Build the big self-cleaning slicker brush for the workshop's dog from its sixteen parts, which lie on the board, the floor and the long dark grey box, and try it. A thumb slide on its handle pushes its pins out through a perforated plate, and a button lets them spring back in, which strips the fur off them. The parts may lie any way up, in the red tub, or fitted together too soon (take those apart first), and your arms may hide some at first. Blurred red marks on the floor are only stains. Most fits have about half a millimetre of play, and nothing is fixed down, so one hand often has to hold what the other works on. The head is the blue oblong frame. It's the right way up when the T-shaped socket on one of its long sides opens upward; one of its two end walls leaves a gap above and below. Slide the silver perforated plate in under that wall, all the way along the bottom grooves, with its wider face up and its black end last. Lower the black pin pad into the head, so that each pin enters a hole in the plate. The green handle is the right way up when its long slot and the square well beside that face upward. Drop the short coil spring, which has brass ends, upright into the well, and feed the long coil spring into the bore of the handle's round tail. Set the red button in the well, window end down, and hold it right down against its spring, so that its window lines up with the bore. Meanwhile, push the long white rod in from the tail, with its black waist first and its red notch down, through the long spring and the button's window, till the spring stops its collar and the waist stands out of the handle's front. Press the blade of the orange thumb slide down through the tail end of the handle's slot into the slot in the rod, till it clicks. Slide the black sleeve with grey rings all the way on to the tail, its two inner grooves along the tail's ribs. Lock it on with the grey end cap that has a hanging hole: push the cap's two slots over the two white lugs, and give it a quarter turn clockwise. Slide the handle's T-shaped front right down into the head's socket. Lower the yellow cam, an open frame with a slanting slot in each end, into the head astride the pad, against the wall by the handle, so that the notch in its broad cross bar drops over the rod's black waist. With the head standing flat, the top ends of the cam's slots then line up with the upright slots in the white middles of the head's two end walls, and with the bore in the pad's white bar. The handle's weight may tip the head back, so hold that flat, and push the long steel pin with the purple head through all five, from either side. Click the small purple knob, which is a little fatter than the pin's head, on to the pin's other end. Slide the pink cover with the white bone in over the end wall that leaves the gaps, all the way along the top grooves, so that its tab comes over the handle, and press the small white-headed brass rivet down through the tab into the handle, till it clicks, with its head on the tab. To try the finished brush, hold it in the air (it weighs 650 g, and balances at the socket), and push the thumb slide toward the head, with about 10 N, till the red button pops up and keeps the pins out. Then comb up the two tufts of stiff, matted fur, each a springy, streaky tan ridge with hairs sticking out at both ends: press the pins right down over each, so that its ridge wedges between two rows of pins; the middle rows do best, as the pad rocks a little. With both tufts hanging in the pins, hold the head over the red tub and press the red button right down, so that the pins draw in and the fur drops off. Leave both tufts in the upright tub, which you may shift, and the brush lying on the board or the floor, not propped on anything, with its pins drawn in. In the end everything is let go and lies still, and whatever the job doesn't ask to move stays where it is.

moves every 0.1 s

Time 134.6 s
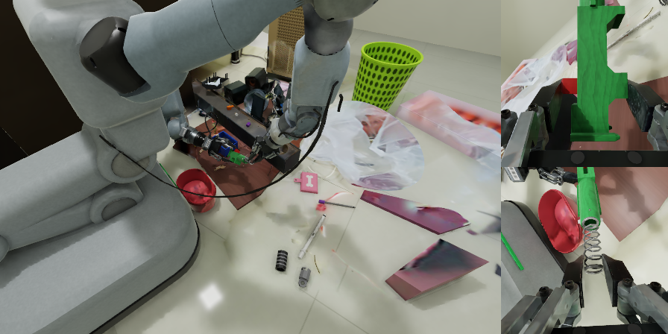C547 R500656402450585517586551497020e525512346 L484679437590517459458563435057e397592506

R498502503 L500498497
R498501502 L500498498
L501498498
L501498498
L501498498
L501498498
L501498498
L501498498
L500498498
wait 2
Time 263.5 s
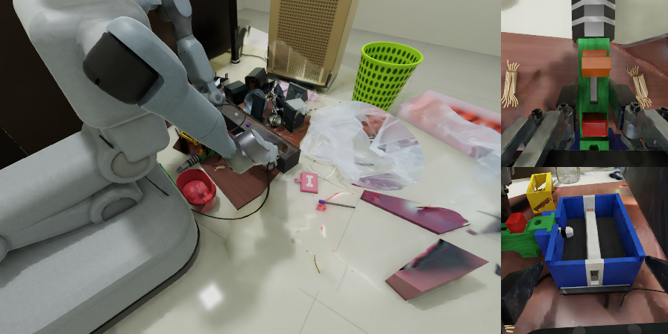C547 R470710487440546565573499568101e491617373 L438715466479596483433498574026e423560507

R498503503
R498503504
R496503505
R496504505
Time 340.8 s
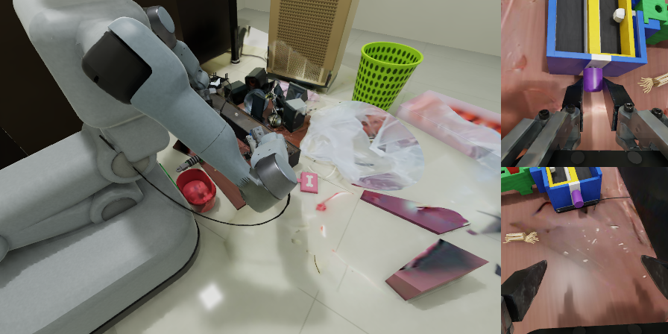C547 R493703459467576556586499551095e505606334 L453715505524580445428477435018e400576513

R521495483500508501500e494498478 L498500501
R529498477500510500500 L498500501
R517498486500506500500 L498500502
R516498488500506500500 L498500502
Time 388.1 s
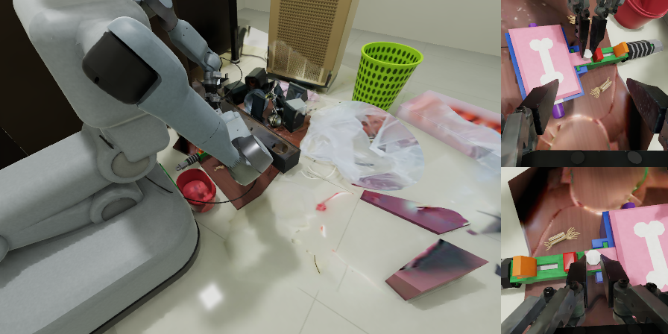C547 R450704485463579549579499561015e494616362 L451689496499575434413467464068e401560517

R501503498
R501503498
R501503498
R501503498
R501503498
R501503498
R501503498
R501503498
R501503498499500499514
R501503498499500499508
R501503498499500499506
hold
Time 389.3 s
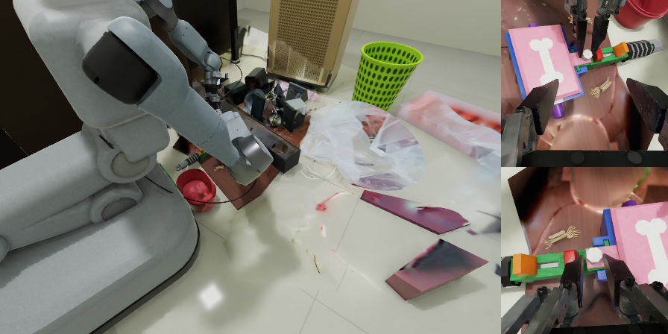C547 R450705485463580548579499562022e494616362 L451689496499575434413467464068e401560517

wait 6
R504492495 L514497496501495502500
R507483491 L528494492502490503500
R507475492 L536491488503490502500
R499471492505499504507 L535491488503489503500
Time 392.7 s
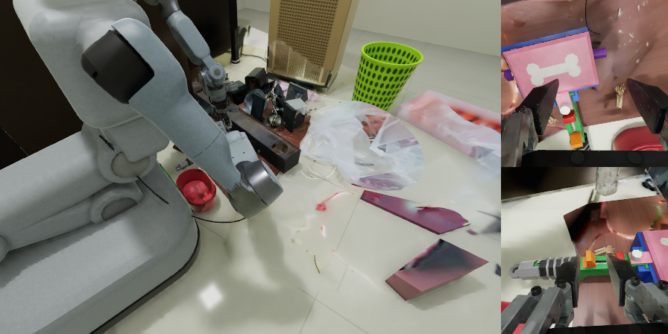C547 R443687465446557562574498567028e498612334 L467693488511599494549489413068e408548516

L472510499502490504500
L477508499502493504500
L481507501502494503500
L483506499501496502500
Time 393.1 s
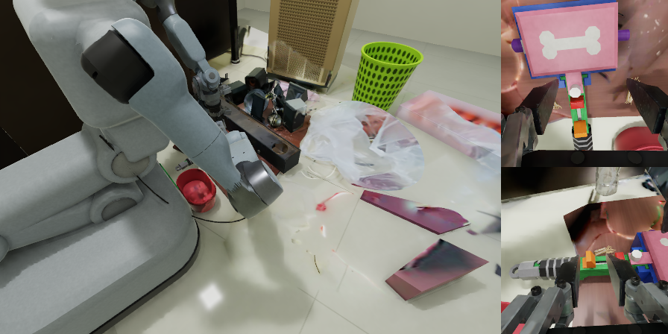C547 R443687466446557562574498567028e498612334 L457697488507600498560495420068e406550517

L485505501501496502500e487509503
L488504500501497502500e487510503
L492503499500497501500
L494502499
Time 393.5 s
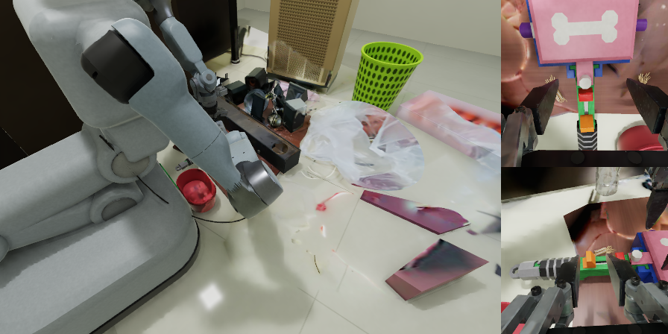C547 R443687466446557562574499567028e498612334 L452698488504600500564497423068e401554518

L493502500501498501500
L493503500501497501500
L493503499e490508502
L495501500e491507502
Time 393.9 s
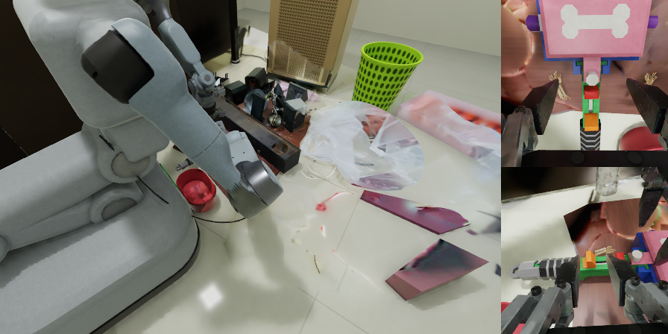C547 R443687466445557562574499567028e498612334 L449699489503600501566498425068e399555518

L499500498
hold
hold
hold
L500512500
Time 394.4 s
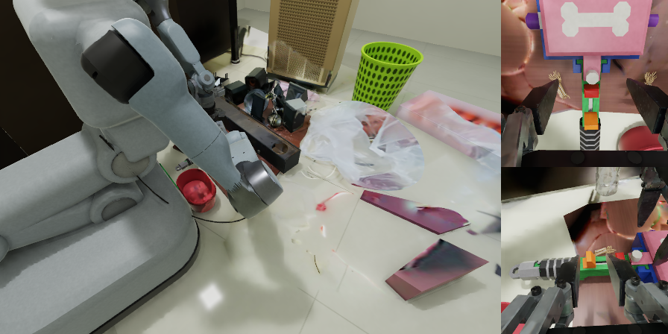C547 R443687466445557562574499567028e498612334 L449699489503600501566498425068e399556519

L500525500
L499519501
L499517502
L501519502
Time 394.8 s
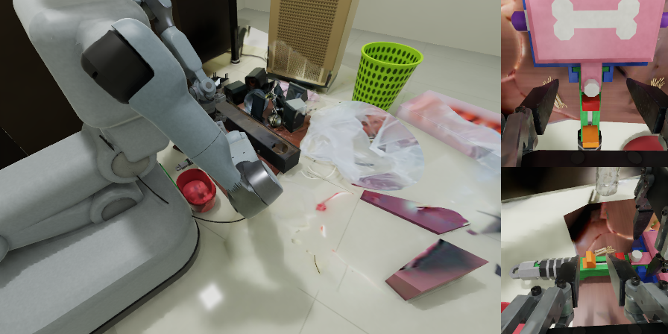C547 R443687466445557562574499567028e498612334 L449708488504600500566498425068e401561517

L499520501e501518496
L499511502e497513498
L499509501
L501509502
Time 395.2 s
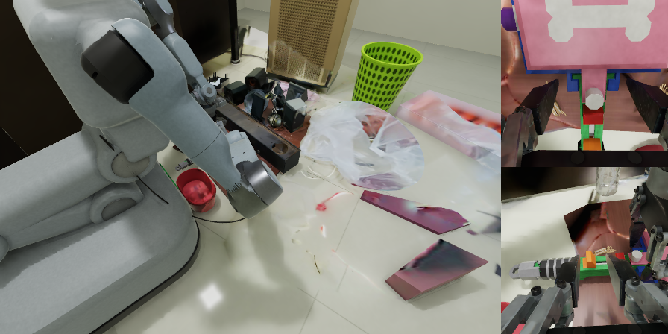C547 R443687466445557562574499567028e498612334 L449713488503600500566498425068e401566516

L500510501
L500508500
L500508501
L501508501
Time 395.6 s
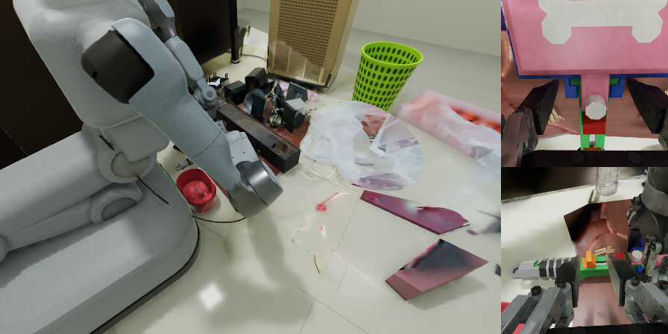C547 R443687466445557562574499567028e498612334 L449716488503600500566498425068e402568515

L501508501
L500506501
L500503501500500500460
L500501501500500500460
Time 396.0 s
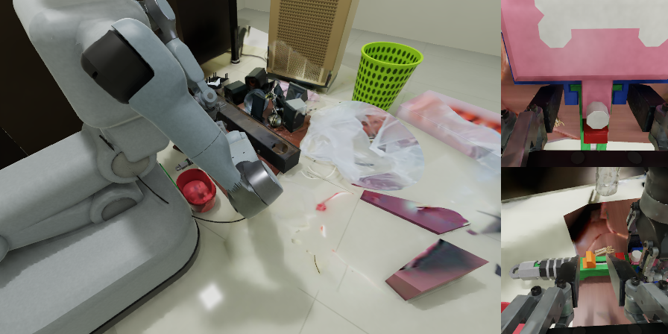C547 R443687466445557562574499567028e498612334 L449718488503600500566498425058e403569514

L500500500500500500460
L500500500500500500460
L500500500500500500460
L500500500500500500460
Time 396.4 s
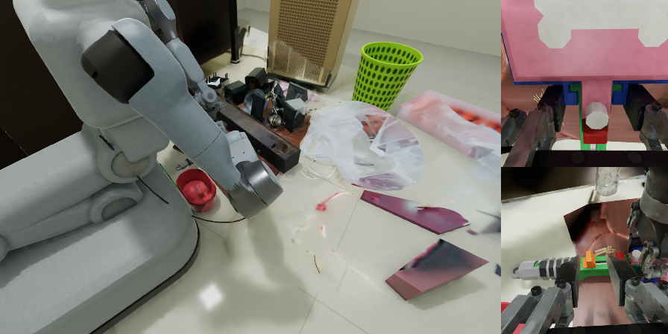C547 R443687466445557562574499567028e498612334 L449718488503600500566498425048e403569514

hold
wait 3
L499492499
L499485499501500500490
L500480499
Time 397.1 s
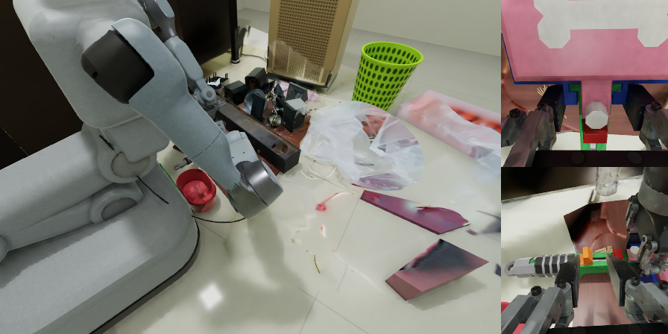C547 R443687466445557562574499567028e498612334 L448715488502600501566499425048e402567515

L502479499
L501479499501500500490
L501479499
L502487499
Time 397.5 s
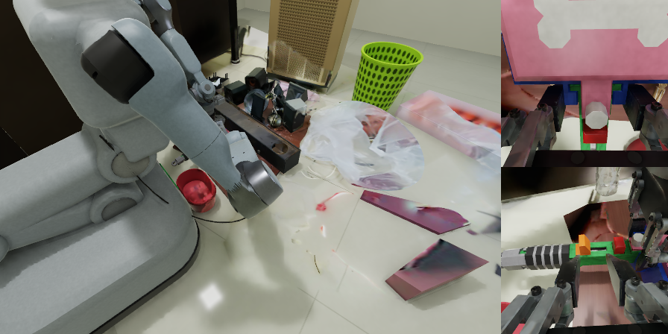C547 R443687466445557562574499567028e498612334 L447707487502600502566500425048e400563517

L502495500
L502498501
L502498502
L502498502
L502498502
L502498501
L502498501
L502499501
L502499501
L502499501
L502499501
L502499501
R493506504 L502499501
R487511508 L502499501
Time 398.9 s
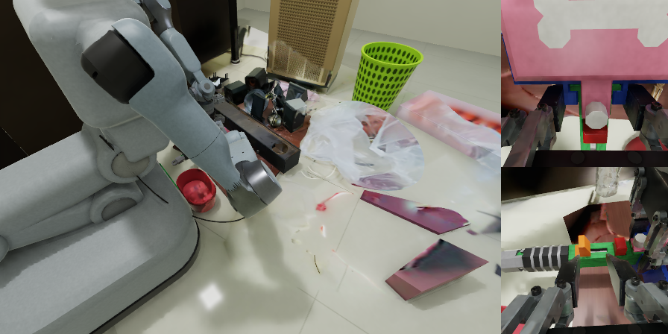C547 R441688467445556562574498567028e497613335 L448707487502600502566500425048e400562517

R487512506500500501500
R491511504
R494511504
R494508504
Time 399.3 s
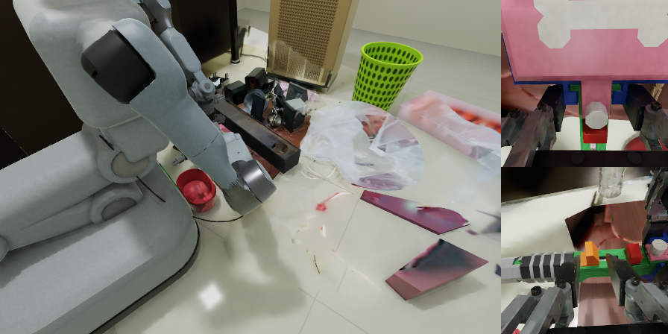C547 R437691470445555562574499567028e494615339 L448706487503600502566500425048e400562517

R496507503
R497507503
R497507503
R497507503
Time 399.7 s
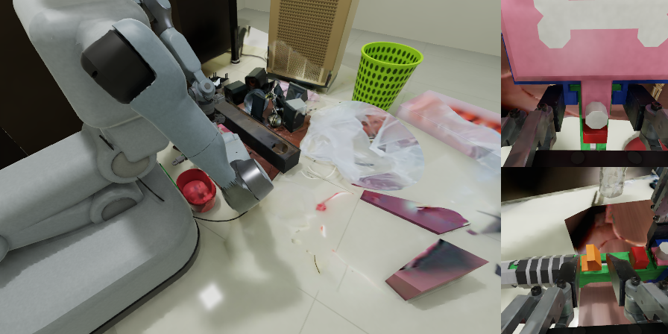C547 R435693471445555562574499567028e493617341 L448706487503600502566500425048e400562517

R497507503
R498505502499500500472
R500503500499500500472
R502503499500500500483
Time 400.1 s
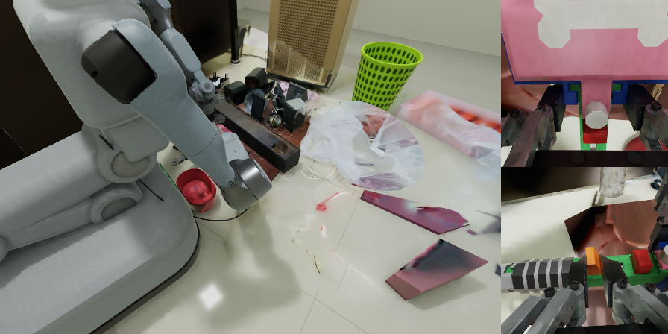C547 R434694472445555562574499567014e492617342 L448706487502600502566500425048e400562517

R502503498500500500487
R502503498499500499487
R501503498499500499487
R501503498
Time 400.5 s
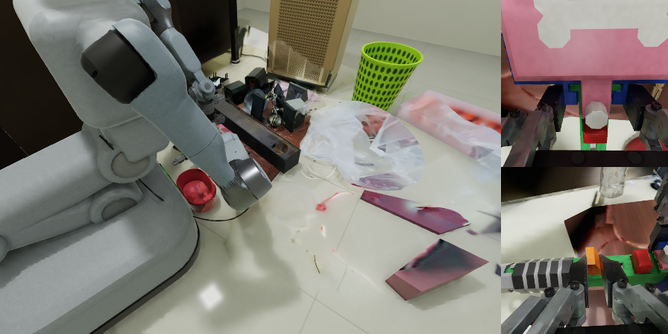C547 R434694472445555562574499567014e492617342 L448706487502600502566500425048e400562517

R501503498
R501503498
R501503498
R501502498
R501502499
R501502499
R501502498
R501502498
R501502499
R501502499
R501502499
R501502498
R504503501503500496490
R507503504507501491490
R509502504506501493490
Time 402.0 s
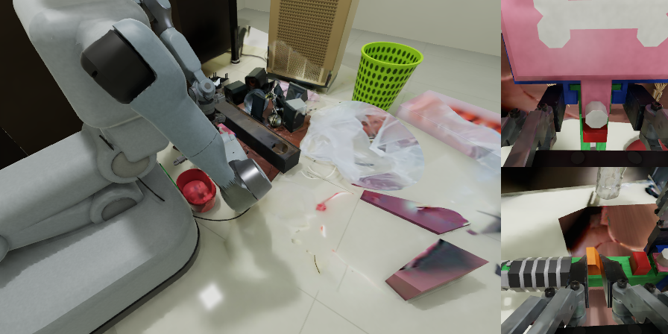C547 R435694473448555565574491567013e492617342 L448706488503600503566500425048e400562517

R510501504504501496490 L498500497
R512501507503501496490 L498500497
R515502509503501496490 L498501497
R517502510503502496490 L498501496
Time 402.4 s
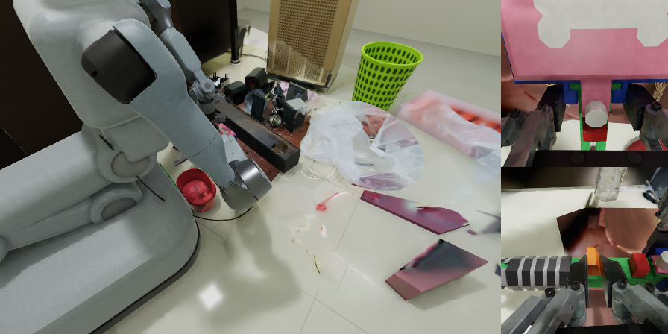C547 R435694474449554567572485567013e492617342 L449706489503600503566500425048e400562517

R519501512503502495490 L498501496
R520500513503502495490 L497501495
R522499514503503496490 L496501495
R523499514503503496490 L496501494
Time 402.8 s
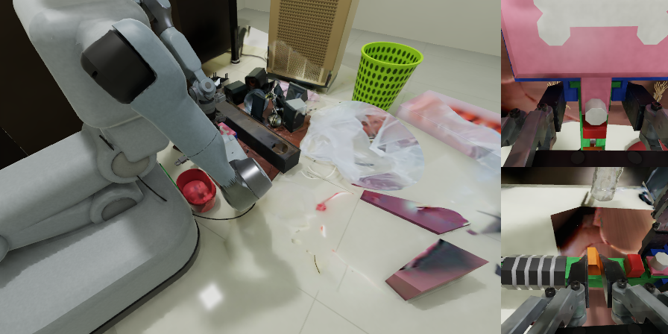C547 R437694475451554568571481567013e492617342 L449706490504600504566500425048e400562517

R523499514503503496490 L495501493
R524499515503503497490 L495501493
R524499515503503497490 L495502493
R525499515502503496490 L495502492
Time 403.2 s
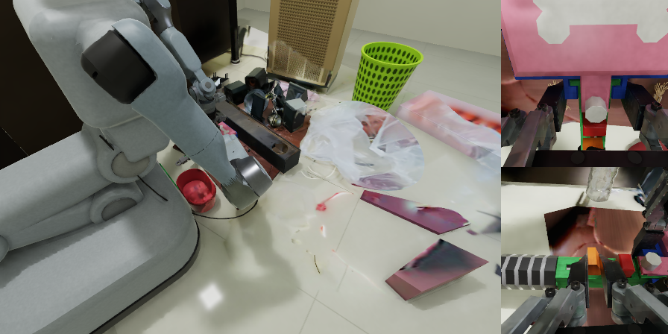C547 R439694478451553569571478567013e493617344 L449706490504600504567500425048e400562517

R525498516502503496490 L495502492
R526498516502503496490 L495502492
R527498516503504496490 L494502491
R527498516503504497490 L494502490
